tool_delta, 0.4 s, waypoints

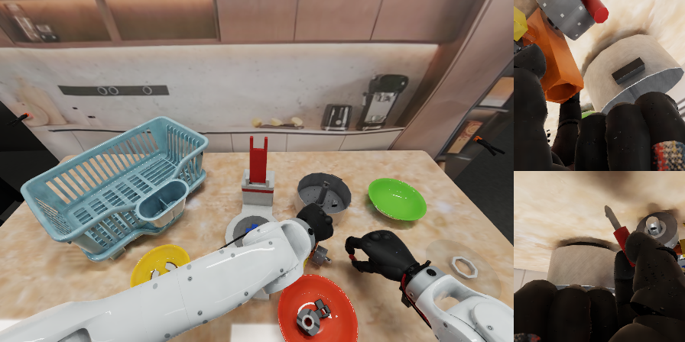R 231 542 224, -55 83 11, -2 12 -99, 9, tips 2 -142 180, -3 -157 180, -10 -141 106, 3 -138 95, 18 -131 88. L 147 537 265, 20 97 -11, 54 -2 84, 25, tips -4 135 182, -2 172 178, -14 141 92, 4 140 85, 17 139 82. Camera 615, 0 71 70, 100 0 0

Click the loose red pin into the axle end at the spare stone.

R482509499507468510491t500500500l500500500 L501500502501500500481t500501500i500500500m500500500
